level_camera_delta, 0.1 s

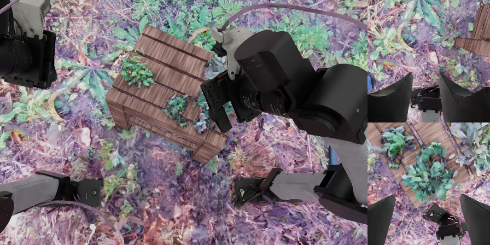R 123 515 189, -38 82 43, 81 7 59, 87. L -253 512 246, 7 85 53, 98 5 -21, 36. Camera 850, 6 96 27, 100 -6 0

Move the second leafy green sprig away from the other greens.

R498516504495499496499 L500500500500500500499
